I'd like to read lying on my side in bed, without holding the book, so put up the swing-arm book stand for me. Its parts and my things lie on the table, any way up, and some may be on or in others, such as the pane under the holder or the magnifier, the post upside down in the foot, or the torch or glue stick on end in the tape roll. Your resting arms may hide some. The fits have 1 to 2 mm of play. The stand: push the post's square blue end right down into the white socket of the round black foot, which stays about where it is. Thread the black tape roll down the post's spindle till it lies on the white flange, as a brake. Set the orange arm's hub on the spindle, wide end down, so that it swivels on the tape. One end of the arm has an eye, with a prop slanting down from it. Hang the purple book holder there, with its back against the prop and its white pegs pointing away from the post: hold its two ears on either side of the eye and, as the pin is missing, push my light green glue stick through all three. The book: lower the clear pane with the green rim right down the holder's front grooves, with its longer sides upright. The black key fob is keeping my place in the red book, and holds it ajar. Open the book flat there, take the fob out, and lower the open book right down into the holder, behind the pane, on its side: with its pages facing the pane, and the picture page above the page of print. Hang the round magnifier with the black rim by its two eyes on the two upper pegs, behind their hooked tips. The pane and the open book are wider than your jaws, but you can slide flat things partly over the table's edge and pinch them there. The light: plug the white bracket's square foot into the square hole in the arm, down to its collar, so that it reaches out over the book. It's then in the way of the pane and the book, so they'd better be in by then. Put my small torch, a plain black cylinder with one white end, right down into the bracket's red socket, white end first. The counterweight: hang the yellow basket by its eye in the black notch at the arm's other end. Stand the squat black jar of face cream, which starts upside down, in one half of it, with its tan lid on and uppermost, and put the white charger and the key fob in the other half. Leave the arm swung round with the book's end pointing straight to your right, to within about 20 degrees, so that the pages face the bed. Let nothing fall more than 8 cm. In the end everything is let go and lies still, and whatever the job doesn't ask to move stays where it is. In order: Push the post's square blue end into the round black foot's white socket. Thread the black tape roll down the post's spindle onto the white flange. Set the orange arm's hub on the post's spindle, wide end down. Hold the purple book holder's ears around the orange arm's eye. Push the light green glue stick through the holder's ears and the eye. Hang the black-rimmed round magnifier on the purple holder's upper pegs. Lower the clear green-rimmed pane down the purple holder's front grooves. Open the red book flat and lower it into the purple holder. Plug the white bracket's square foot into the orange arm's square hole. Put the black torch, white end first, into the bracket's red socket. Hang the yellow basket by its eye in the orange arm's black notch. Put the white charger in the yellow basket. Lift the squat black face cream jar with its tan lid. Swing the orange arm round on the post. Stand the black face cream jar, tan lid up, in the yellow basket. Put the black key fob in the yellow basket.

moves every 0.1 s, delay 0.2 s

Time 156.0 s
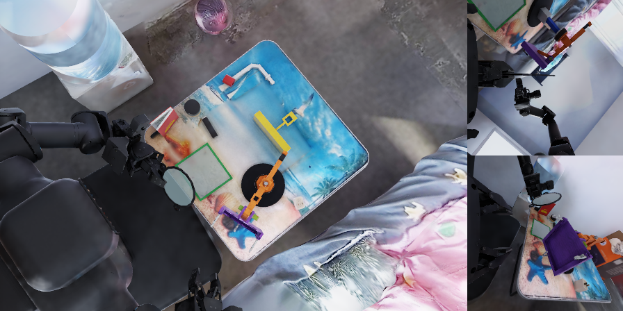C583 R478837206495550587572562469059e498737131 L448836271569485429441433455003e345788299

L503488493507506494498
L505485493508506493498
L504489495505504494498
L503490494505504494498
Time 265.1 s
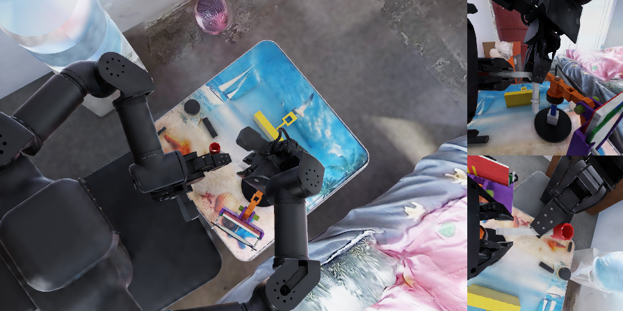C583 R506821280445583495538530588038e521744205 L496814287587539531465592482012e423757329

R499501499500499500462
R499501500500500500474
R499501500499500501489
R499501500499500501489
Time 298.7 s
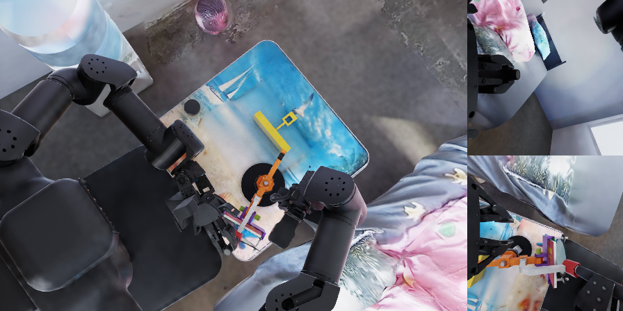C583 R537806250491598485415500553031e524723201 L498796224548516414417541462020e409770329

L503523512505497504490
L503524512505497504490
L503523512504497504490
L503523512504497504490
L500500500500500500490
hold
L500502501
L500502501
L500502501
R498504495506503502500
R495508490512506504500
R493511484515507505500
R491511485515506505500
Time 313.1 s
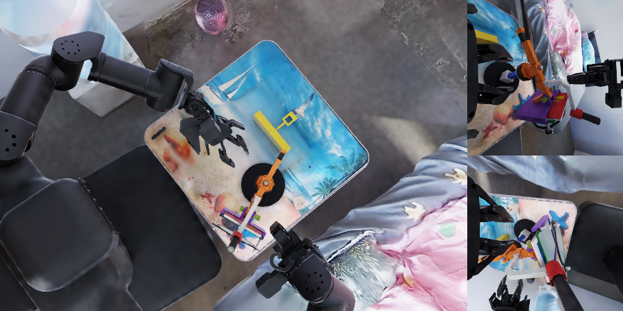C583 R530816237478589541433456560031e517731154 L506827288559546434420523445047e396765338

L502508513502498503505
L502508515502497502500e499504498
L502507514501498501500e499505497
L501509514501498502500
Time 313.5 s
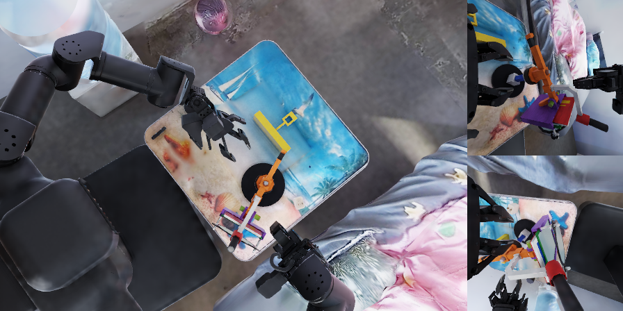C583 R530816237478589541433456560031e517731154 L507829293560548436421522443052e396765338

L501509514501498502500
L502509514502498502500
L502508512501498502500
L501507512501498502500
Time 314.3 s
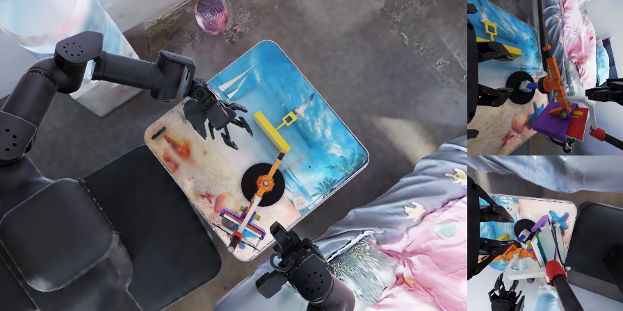C583 R530816237478589541433456560031e517731154 L508835303561553441423520439052e398766337

L502508514501498502500
L502508515501498502500
L503506513502498502500
L502506513502497502500
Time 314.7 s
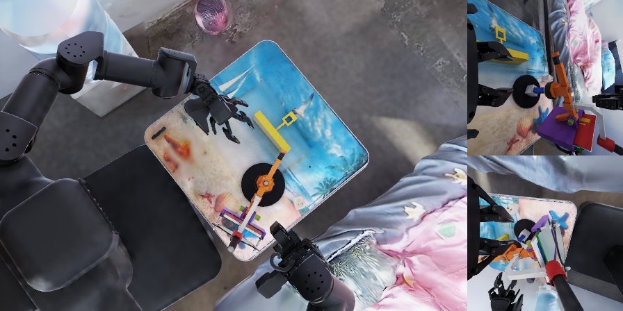C583 R530816237478589541433456560031e517731154 L509838309561556444425519437052e399766336

L502507513502497502500
L502508515502497502500
L503507515502497502500
L503507515502497502500
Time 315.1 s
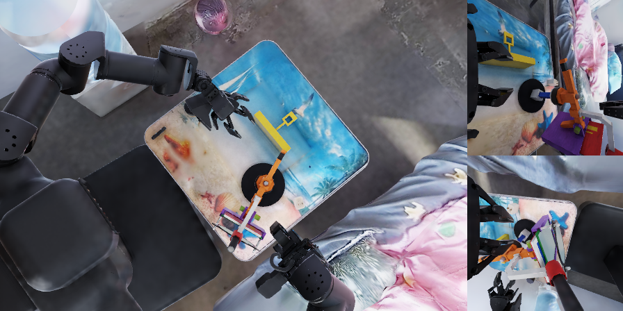C583 R530816237478589541433456560031e517731154 L510840313562559448427519434052e400766336

L502508515502497502500
L502508515502497502500
L501507513502498502500
L502506512502498502500
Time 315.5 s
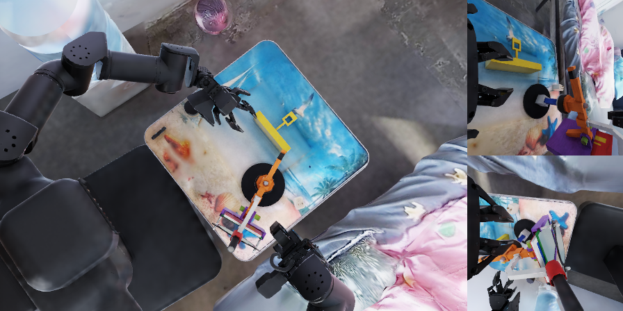C583 R530816237478589541433456560031e517731154 L512844319563562453430519432052e403767335

L502506511502497502500
L501505510501497502500
L501504510501498502500
L502504509
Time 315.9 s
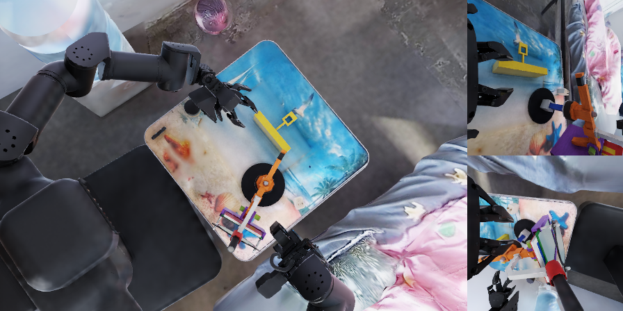C583 R530816237478589541433456560031e517731154 L513845322563564456431519430052e404767334

L501504508501498501500
L500504508502498501500
L500504507
L501503507501499501500
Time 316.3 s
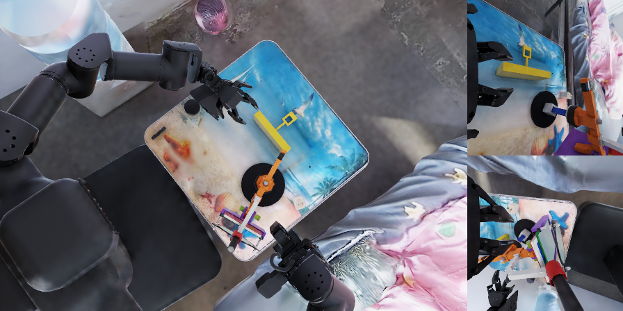C583 R530816237478589541433456560031e517731154 L513847325563565458433519428052e405767334

L500503506501498502500
L500503505
L501502504e500504497
L500503505501499501500
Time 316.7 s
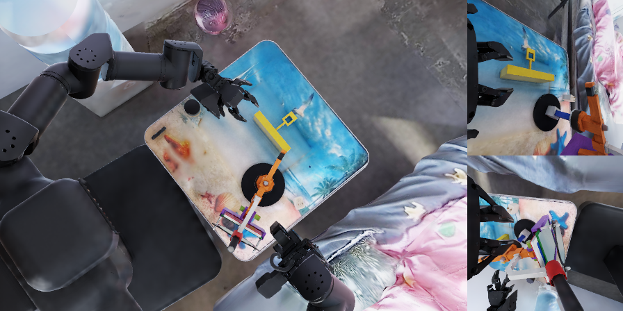C583 R530816237478589541433456560031e517731154 L514848328563567460434519428052e406767333

L499504505
L499504504
L499504505500499501500
L499505505501498502500
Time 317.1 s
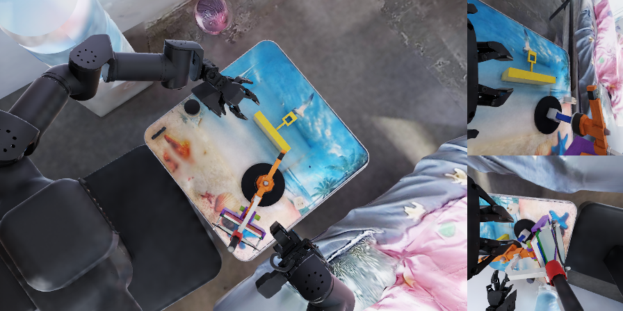C583 R530816237478589541433456560031e517731154 L514848329563567461434519427052e407768332

L500504505
L500502503
L499501502
L499502502
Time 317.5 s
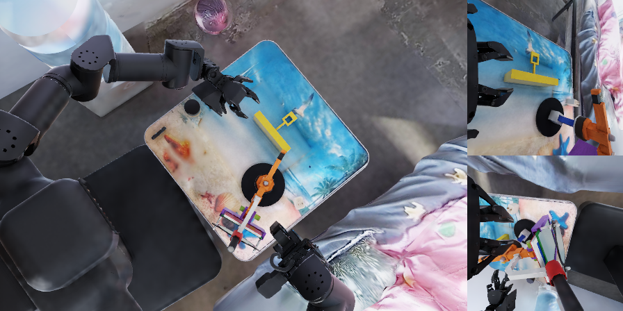C583 R530816237478589541433456560031e517731154 L515849330563568462435518426052e408768332

L499501501
hold
hold
L499501502
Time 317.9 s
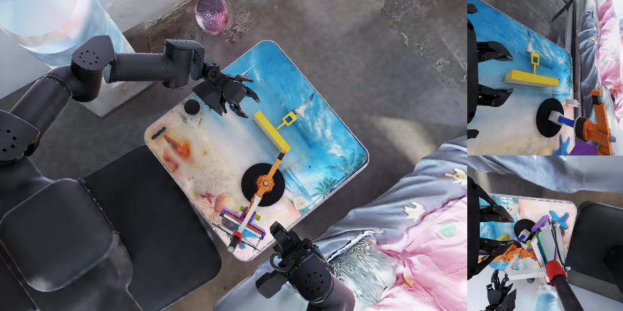C583 R530816237478589541433456560031e517731154 L515849330563568462435518426052e408768332

L499501502
L499501501
hold
hold
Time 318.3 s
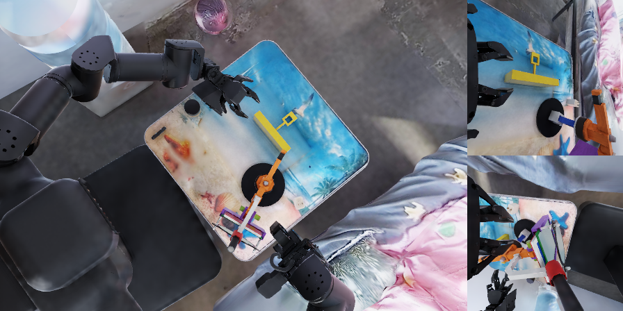C583 R530816237478589541433456560031e517731154 L515849331562569463435518426052e409768331

L503505498
L506509496
L507512495
L504512497
L504512497
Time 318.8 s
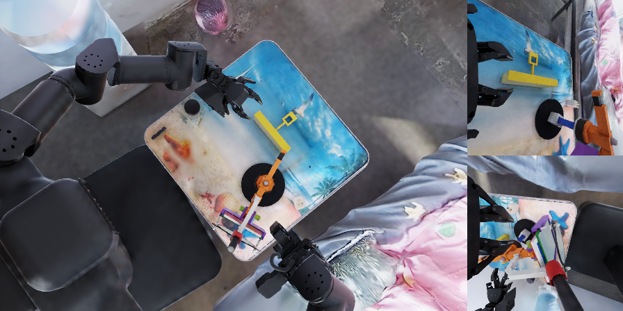C583 R530816237478589541433456560031e517731154 L517851329563568462435519426052e412769329

L505512496499499501500
L504510497
L503509499
L504509499
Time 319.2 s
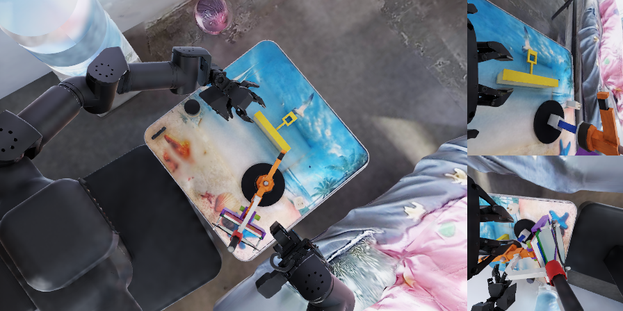C583 R530816237478589541433456560031e517731154 L520855327562568462435518426052e418770323

L504509497
L500507500e507502491
L497504502e499501500
L498502501
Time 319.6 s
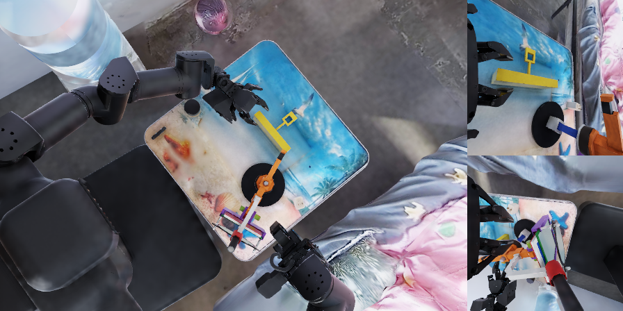C583 R530816237478589541433456560031e517731154 L522857326562568462435518426052e423771317

L499502499501500500460
L500500500501500500460
L499500500500500500460
L499501501500500501475
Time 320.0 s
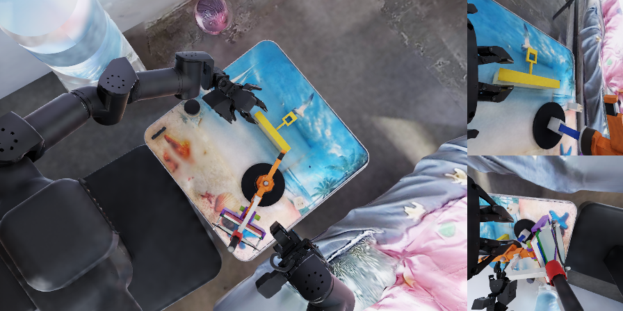C583 R530816237478589541433456560031e517731154 L522857326563568463436518425026e422771317

L498502501500500501478
L498502501500500501478
L498502501500500500478
L497496501
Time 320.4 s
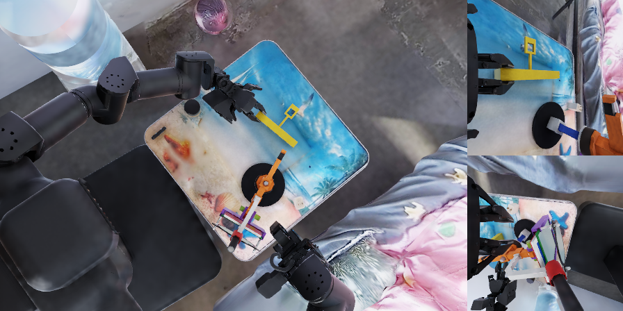C583 R530816237478589541433456560031e517731154 L522857326563568463436518425023e421771319

L497490500
L499491497
L502488494
L500487497
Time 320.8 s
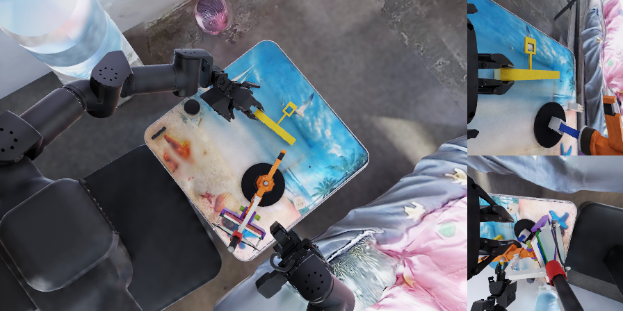C583 R530816237478589541433456560031e517731154 L521855327562569463436518425023e417770324

L499484499
L500487497
L501494497
hold
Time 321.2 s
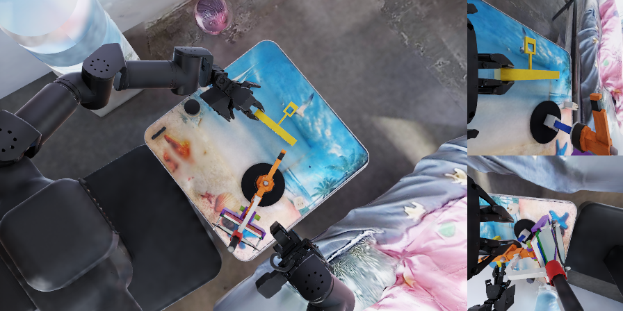C583 R530816237478589541433456560031e517731154 L520850326563569463436518425023e414769327

hold
hold
L501500497507501496490
L502499494514502492490
L500499487516502491490
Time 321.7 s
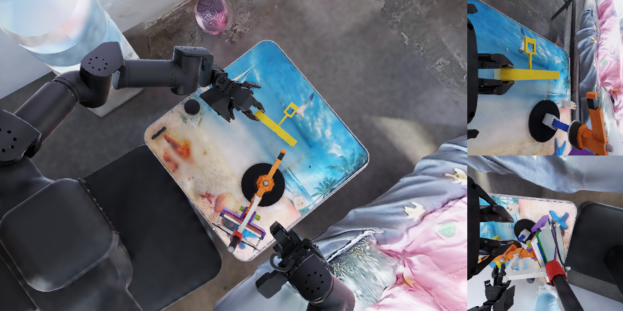C583 R530816237478589541433456560031e517731154 L521850327565569466437523426023e412768329

L499500484515502491490
L498500481515501491490
L498500482515500491490
L498500480515500491490
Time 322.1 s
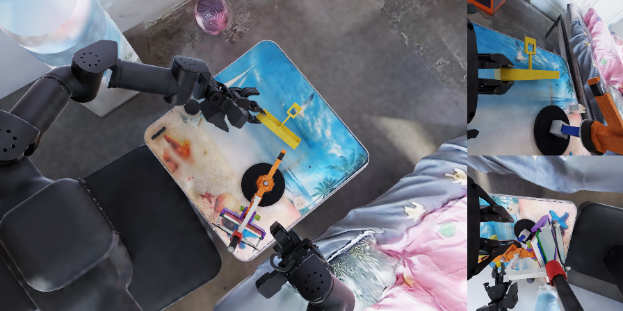C583 R530816237478589541433456560031e517731154 L522848324574565483442549435023e406769331

L498500481515500490490
L497500481514500490490
L496501482514499490490
L497501487508499494490e495511492
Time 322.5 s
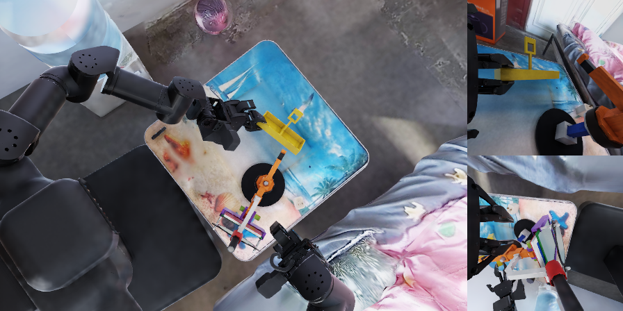C583 R530816237478589541433456560031e517731154 L522847317583555497452571448023e403771331

L498501485507500495490e496512491
L500497488511498491490
L499499487508499493490
L497502486507500495490
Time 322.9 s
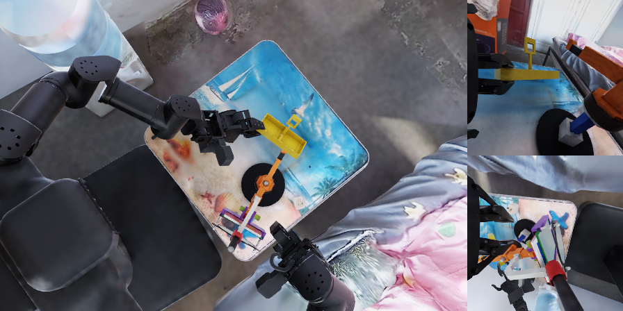C583 R530816237478589541433456560031e517731154 L522846314589544508462583459023e402775328

L499499491509499493490
L498500486508499493490
L498502488508499494490
L498502491508499494490
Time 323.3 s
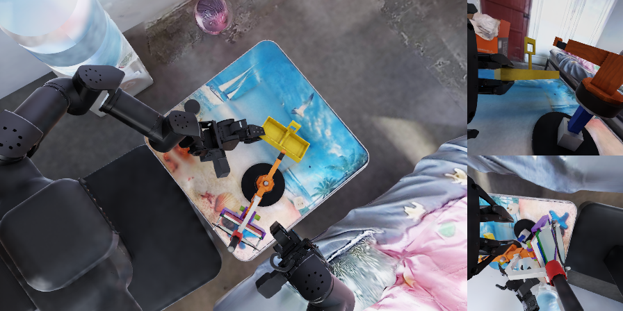C583 R530816237478589541433456560031e517731154 L522845309593534513471591469023e402779324

L498501492507499494490
L498502492507499495490
L498502495504499498490
L498502495503500498490
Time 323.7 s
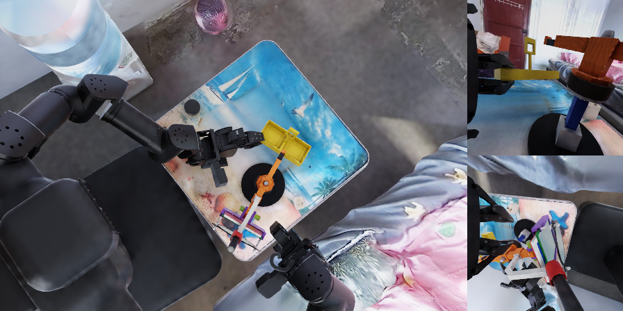C583 R530816237478589541433456560031e517731154 L522845306595524518480596479023e403782320

L499500496505500496490
L499501494505499496490
L498501494504499497490
L499501494504500496490
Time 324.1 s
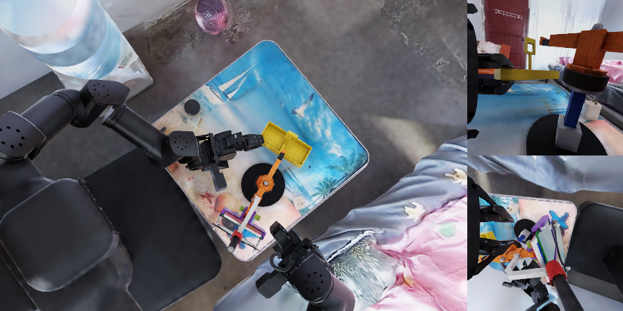C583 R530816237478589541433456560031e517731154 L522844304596517520486598485023e404784316

L499501495505500496490
L498502497503499499490
L498501497503499498490
L500500495504500497490
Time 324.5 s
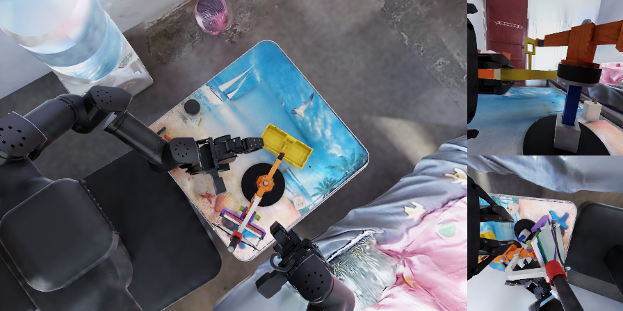C583 R530816237478589541433456560031e517731154 L522844303597512522490599489023e405785313

L499501494505500497490
L499501495505499496490
L499501495505499496490
L499501495505500497490
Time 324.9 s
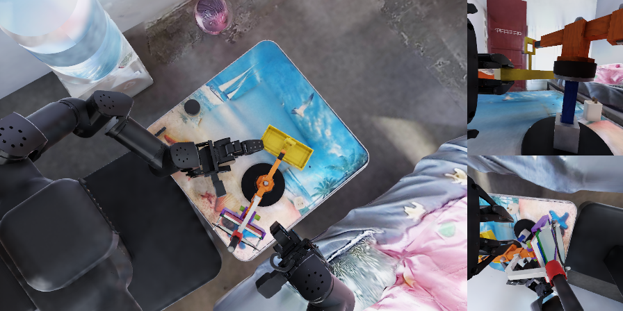C583 R530816237478589541433456560031e517731154 L522843301597505523495600496023e406786310

L498501498503500498490
L498502499
L499502499
hold
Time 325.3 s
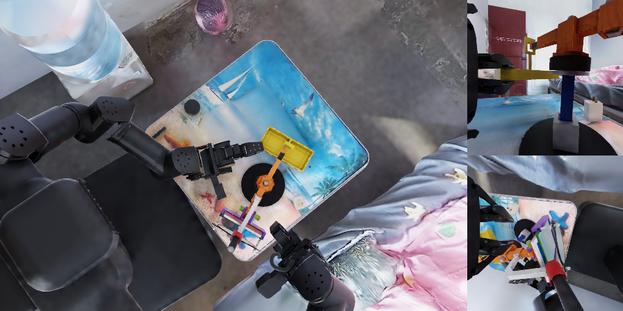C583 R530816237478589541433456560031e517731154 L522843300597501523499600500023e407788308

hold
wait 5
L498499499
L496498498500499500490
L495499496
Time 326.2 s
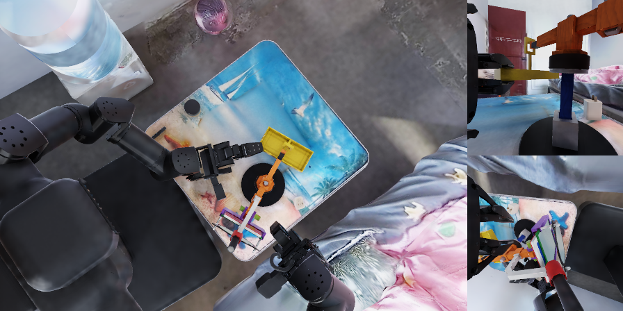C583 R530816237478589541433456560031e517731154 L522843299597501523499600500023e407788307

L495500495
L495500494
L495501494
L497501495
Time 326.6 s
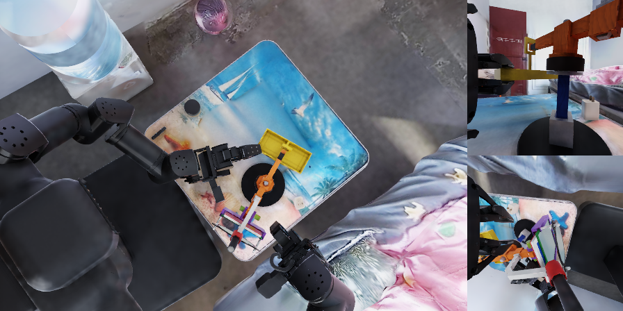C583 R530816237478589541433456560031e517731154 L520843297597501524499600500023e406788307

L497501495
L497500495
L496501493
L497501495
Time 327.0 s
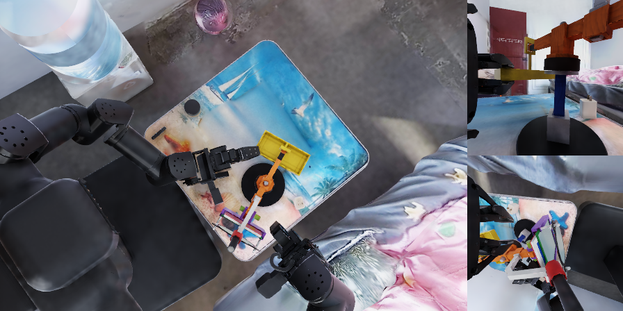C583 R530816237478589541433456560031e517731154 L519843296597501524499600500023e405789307

L498501495
L498500495
L497500494
L497501494
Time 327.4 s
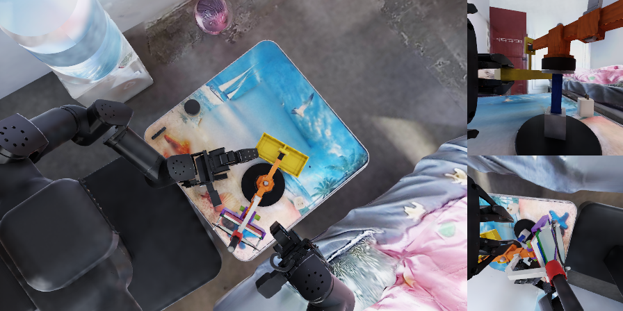C583 R530816237478589541433456560031e517731154 L518843294597501524499600500023e405789306

L497501495
L498501495
L498502495
L498503495
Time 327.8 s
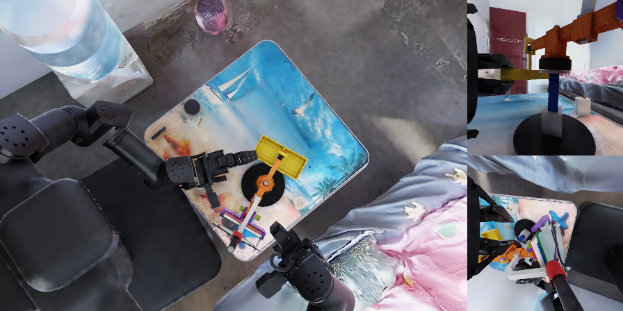C583 R530816237478589541433456560031e517731154 L517844293597501524499600500023e405790305

L498504498
L499505499
L499506500e498504493
L499504500e497503495
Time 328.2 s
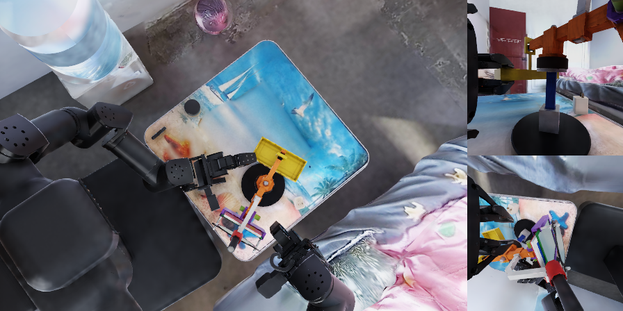C583 R530816237478589541433456560031e517731154 L517845292597501524499600500023e404790304

L499503501
hold
hold
hold
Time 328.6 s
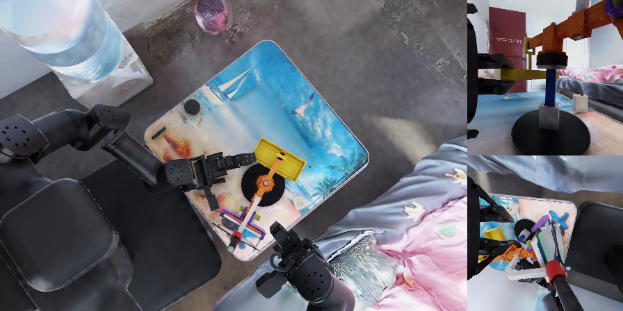C583 R530816237478589541433456560031e517731154 L517846292597501524499600500024e404791303

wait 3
L500501501500499500528
L500501501500500500528
L499501500500500500524
L499501501500500500508
hold
hold
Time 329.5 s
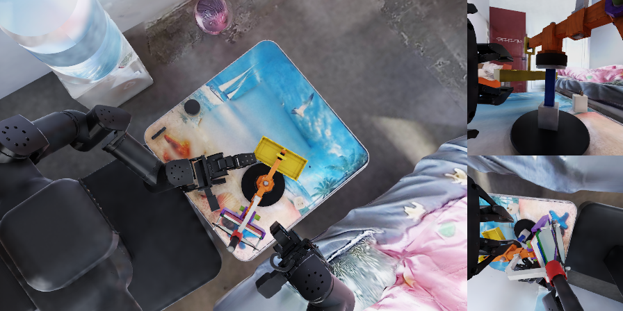C583 R530816237478589541433456560031e517731154 L517846292597501524499600500049e404791303

hold
hold
hold
hold
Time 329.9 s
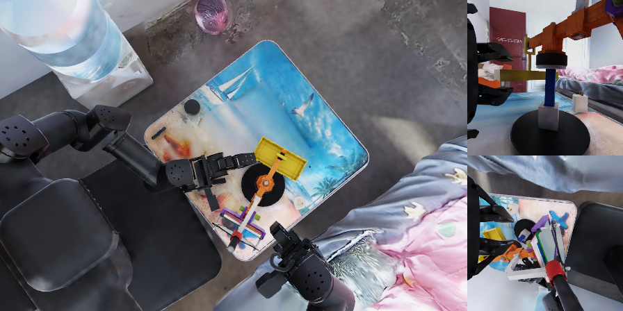C583 R530816237478589541433456560031e517731154 L517846292597501524499600500050e404791303

hold
hold
hold
hold
hold
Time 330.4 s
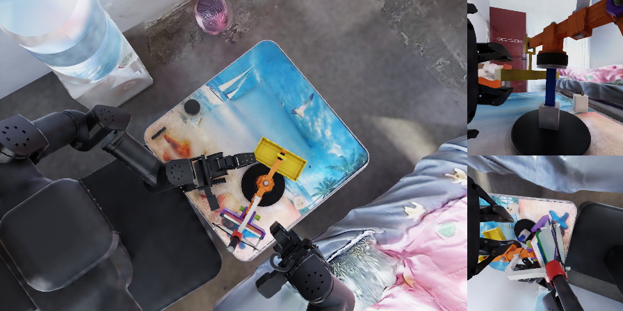C583 R530816237478589541433456560031e517731154 L517846292597501524499600500050e404791303

hold
hold
hold
hold
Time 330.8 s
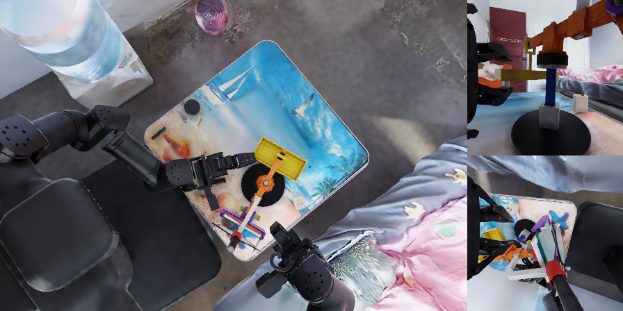C583 R530816237478589541433456560031e517731154 L517846292597501524499600500050e404791303

hold
hold
hold
hold
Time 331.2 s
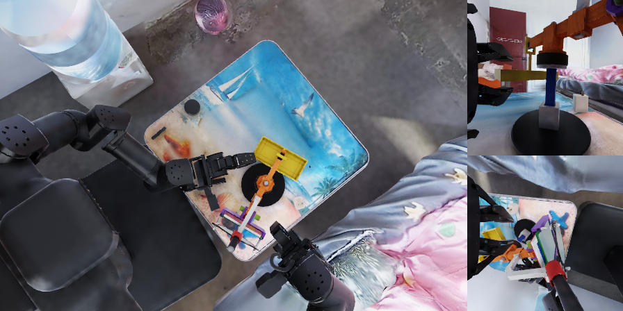C583 R530816237478589541433456560031e517731154 L517846292597501524499600500050e404791303

hold
hold
hold
hold
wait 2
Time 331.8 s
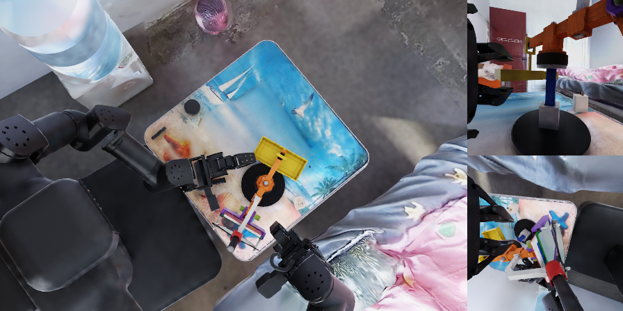C583 R530816237478589541433456560031e517731154 L517846292597501524499600500050e404791303

hold
hold
hold
hold
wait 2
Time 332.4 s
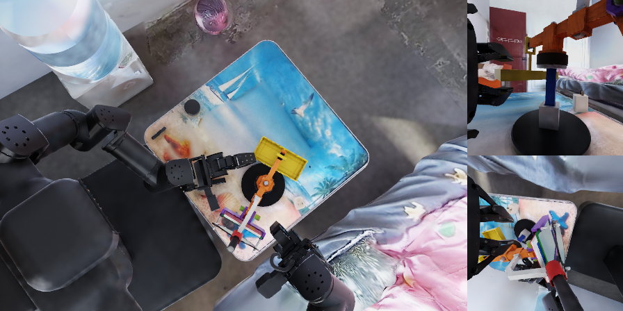C583 R530816237478589541433456560031e517732154 L517846292597501524499600500050e403791303

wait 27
R502504503498506501500 L494500498
R504508505497512502500 L488500497
R503510504498511502500 L488500495
R502509501498509502505 L489498495
R502507502498508502505 L488498495
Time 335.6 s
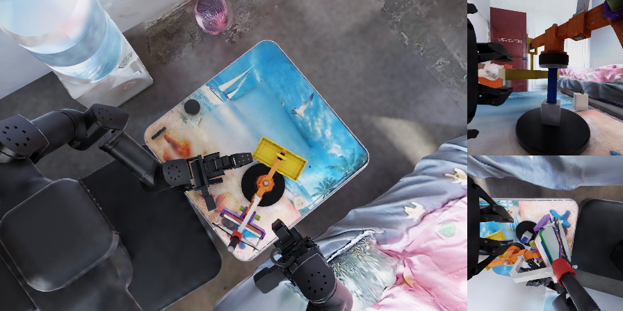C583 R532818239482589541441457568031e517732154 L513846291597501525499600500050e401791304

R503507502498508502500 L486499495
R503507503498508502500 L486499494
R502506502498506501500 L489499495
R503509503497510502500 L495499496
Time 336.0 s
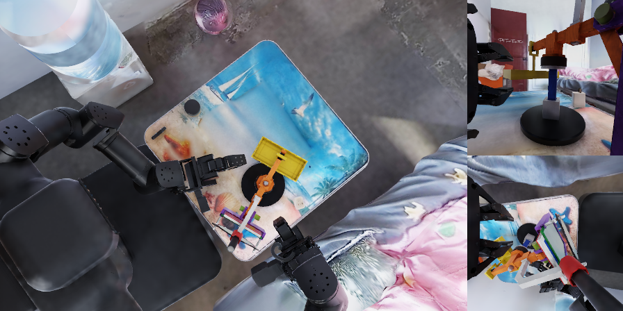C583 R534820240485590540452458577036e517734154 L507846290597501525499600500050e398792305

R504512505496515503500 L499499498
R501510503497511502500
R501510503497510502506
R504511505497514503506
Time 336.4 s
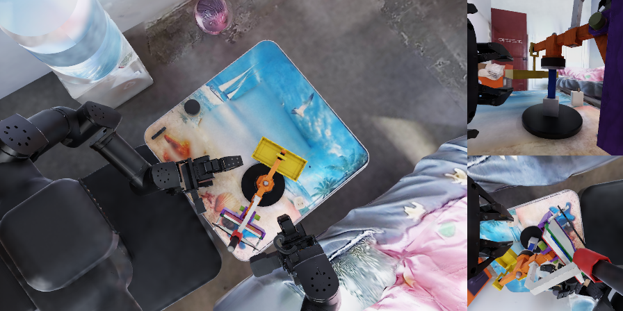C583 R535823241489591539465460585036e517735154 L506846289597501524499600500050e396792306

R502509504498510502500
R501509504497510502500
R504511506496515503500
R501509505497511503500
